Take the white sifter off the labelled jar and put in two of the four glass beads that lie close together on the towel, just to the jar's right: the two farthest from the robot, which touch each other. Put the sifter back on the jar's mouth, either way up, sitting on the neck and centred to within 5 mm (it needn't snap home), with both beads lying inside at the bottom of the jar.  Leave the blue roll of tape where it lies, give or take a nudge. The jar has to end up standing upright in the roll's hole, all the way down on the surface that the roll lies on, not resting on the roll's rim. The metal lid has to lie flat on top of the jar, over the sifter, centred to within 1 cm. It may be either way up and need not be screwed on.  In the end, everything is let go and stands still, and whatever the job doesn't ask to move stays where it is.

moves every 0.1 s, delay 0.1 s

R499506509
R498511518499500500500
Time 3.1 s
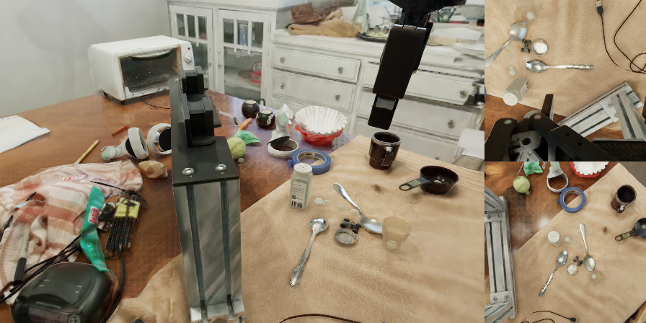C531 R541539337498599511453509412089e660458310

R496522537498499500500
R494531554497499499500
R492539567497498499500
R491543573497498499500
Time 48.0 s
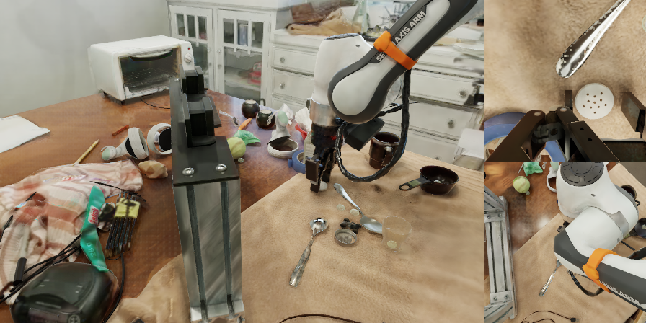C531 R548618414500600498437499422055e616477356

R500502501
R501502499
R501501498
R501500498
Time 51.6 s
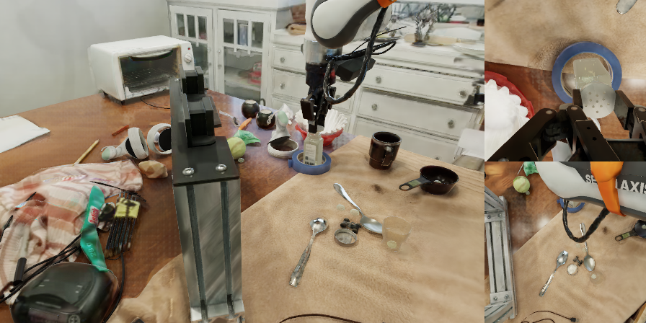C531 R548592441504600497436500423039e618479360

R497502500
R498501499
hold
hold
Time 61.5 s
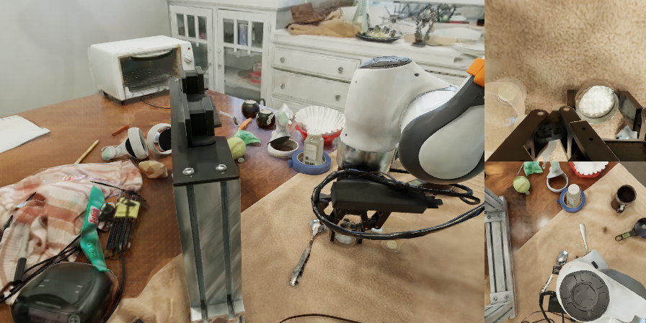C531 R551619368500600500401500511050e621467336

hold
hold
hold
R500500500500500500460
R500501500500500500460
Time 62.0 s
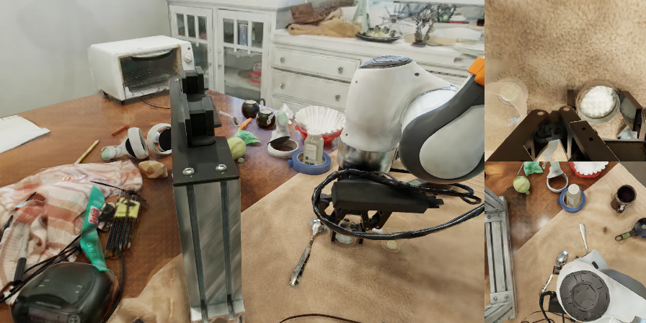C531 R552618368501600500401501511049e622467336

R500501500500500500460
R500502500500500500460
R500491500500499500460
R499481500500497500460
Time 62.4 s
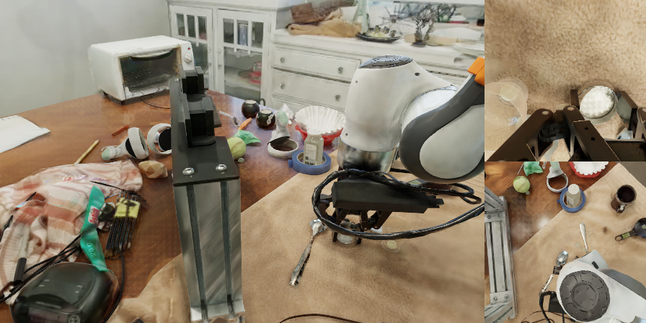C531 R552618368501600500401501511044e622466336

R499462507500494500490
R498446514500490500490
R497442534500488501490
R497445553500487501490
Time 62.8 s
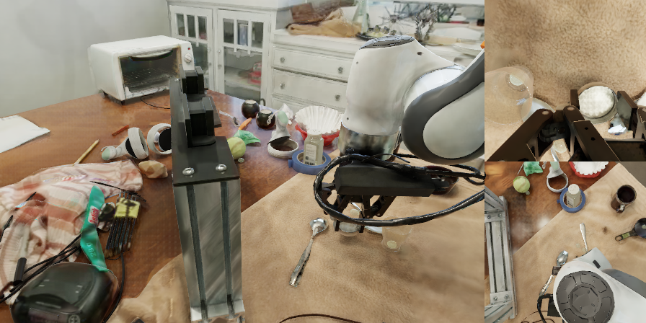C531 R552609369502600500400502506044e627464334

R498455568500487501490
R497465576499487501490
R495471578498487500490
R493475578498487500490
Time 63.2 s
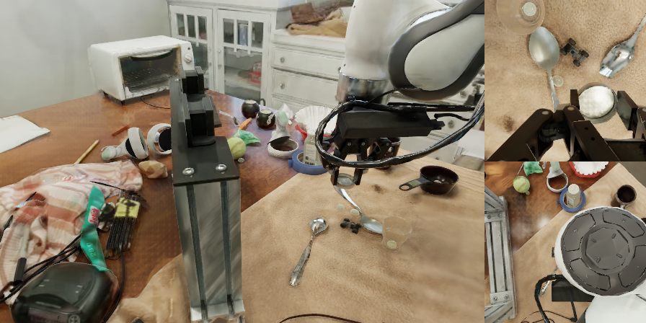C531 R552594387501600502400501495044e634461333

R489479579498487500490
R487484580497487500490
R486492582497487500490
R485498584497487501490
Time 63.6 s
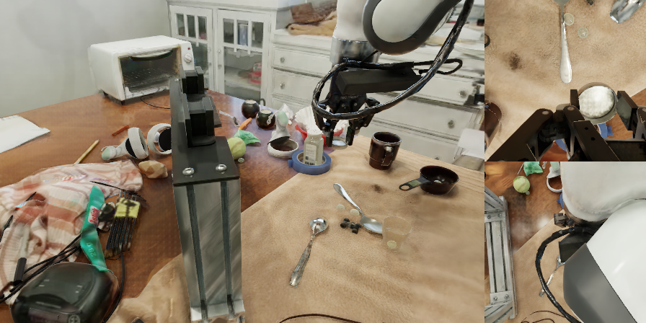C531 R553584409501600503401502484044e633463338

R485505579497488501490
R485510573497488501490
R485518558497490501490
R485523546497492501490
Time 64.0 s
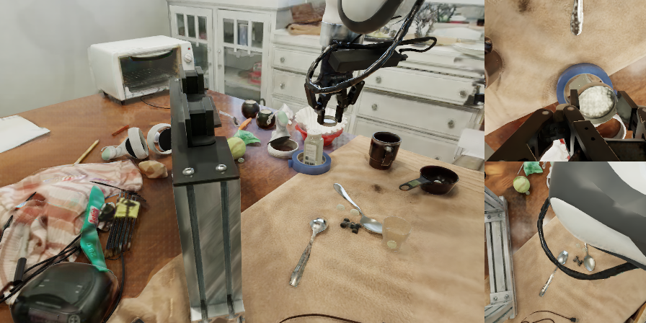C531 R552581430501600503403502474044e627468347

R486528531497494501490
R488530521498496501490
R489524514498497501490
R490518511498498502490
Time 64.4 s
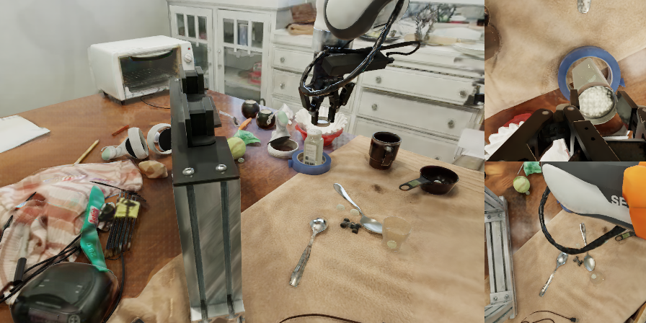C531 R551586437502600502405503470044e622473353

R491512510499498502490
R491509510499498503490
R492509509499498503490
R492509509499498503490
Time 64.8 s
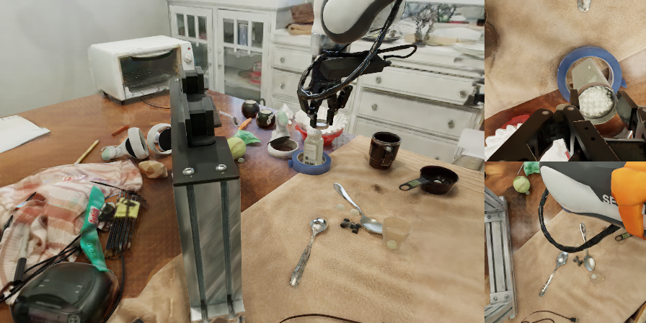C531 R550588438503600501405503470044e621474354

R493509508
R495508507
R496505505
R497502502
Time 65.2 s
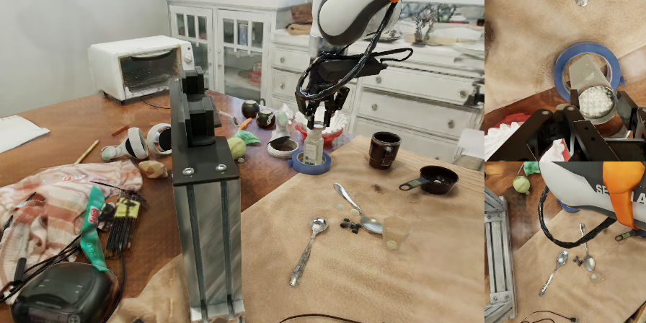C531 R549590439501600500405501468044e620475356

R498499499
R499498498
R500498498
R501498498
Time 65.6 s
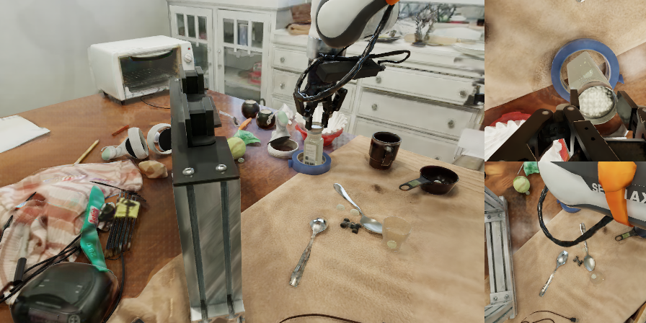C531 R548590440500600500405500468044e619476357

R502498498
R502498499
R502498498
R502498498
R502498498
R502498498
R502499498
R502500498
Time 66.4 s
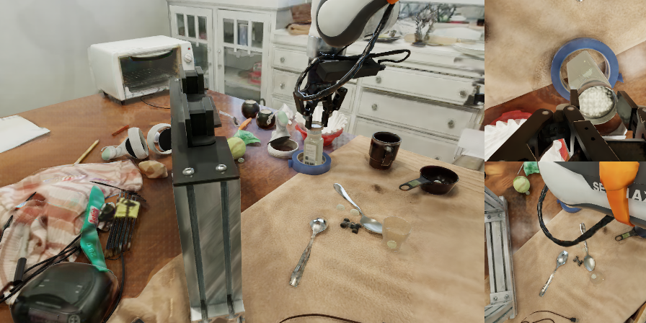C531 R548590440500600501405500468044e620476357

R502501497
R502501497
R502501498
hold
hold
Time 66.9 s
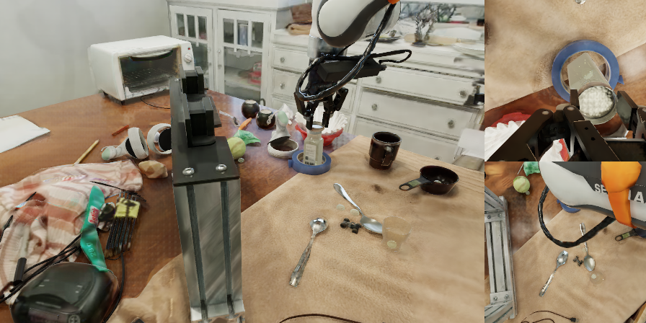C531 R548590440500600500405500468044e620476356

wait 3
R498503502
R497506504
R497509504
R497512504
R497512504
R496511505
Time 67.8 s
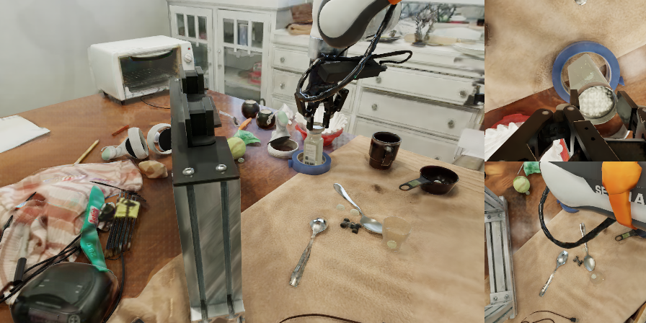C531 R548591439500600500405500468044e620476356

R496508505500500500522
R496506505500500500522
R496505505500500500522
R496504505500500500515
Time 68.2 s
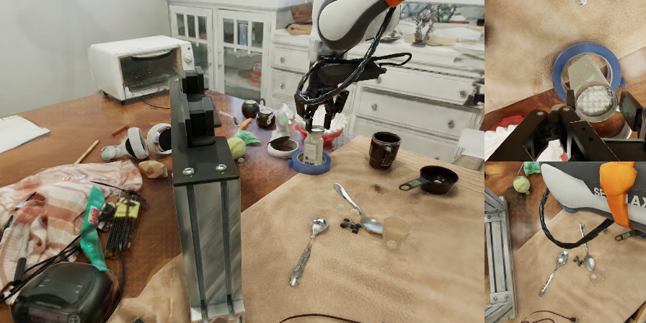C531 R549592439500600500405500468055e620476357

R496496505500500500506
R496486505
R497470501500500500523
R500457495500500499523
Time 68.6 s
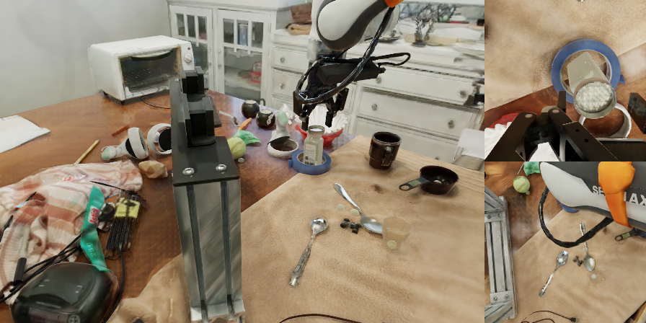C531 R548591440500600501405500468067e620476357

R505452486499500499521
R508450479499500498512
R510459478
R511468479
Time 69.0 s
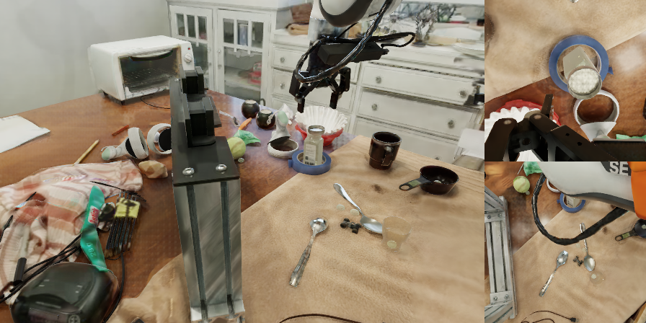C531 R547579439498600501405499468089e622473354

R511482483
R511491486499500497500
R510496489499500497500
R509497490499500497500
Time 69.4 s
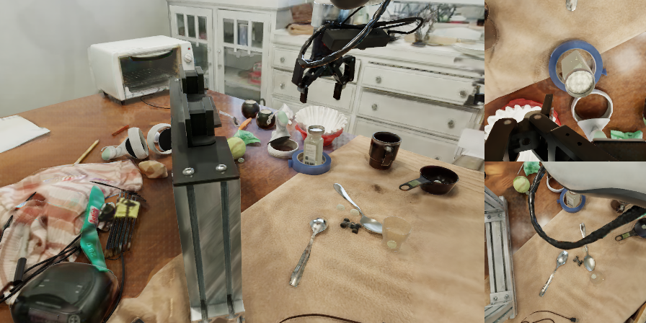C531 R547574437498600501405498468089e625470351

R508496491
R508496492
R507495493
R506496495
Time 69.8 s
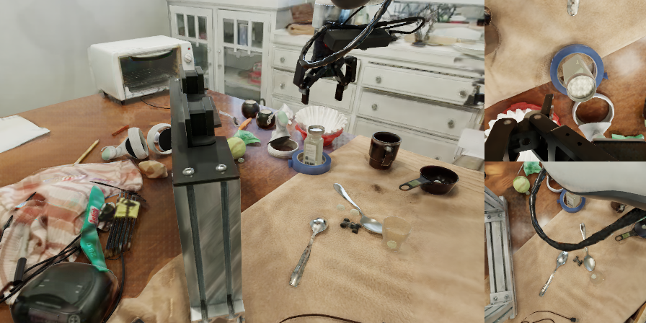C531 R548574435499600500405499468089e625470351

R504498498
R503499500
hold
R500501501
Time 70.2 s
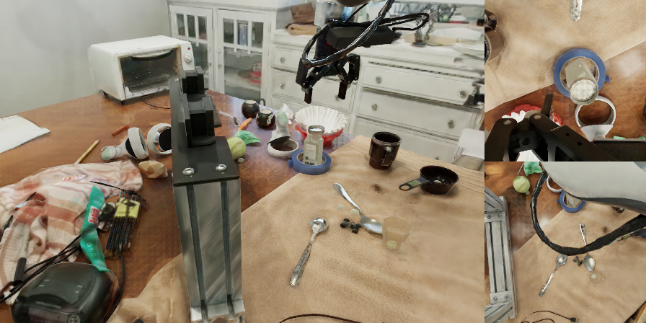C531 R550573434500600500405500468089e626469349

hold
hold
hold
hold
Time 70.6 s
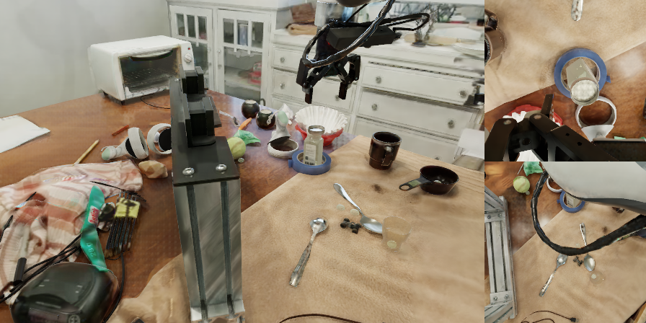C531 R550573434501600500405500468089e626469349

hold
R499501502
R499501502
R499501502
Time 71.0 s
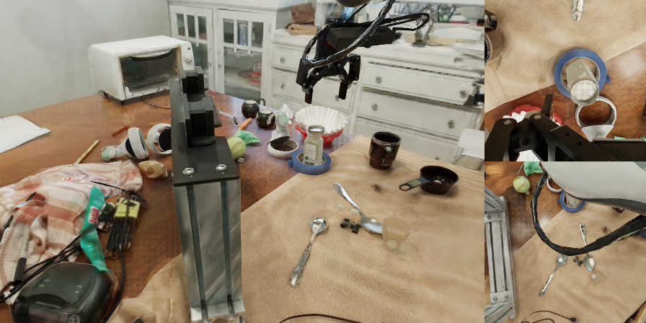C531 R550573434501600500405500468089e626469349

hold
hold
hold
hold
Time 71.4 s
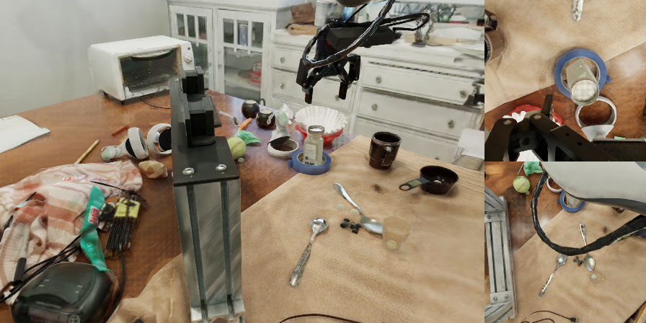C531 R550573434501600500405500468089e626469349

done
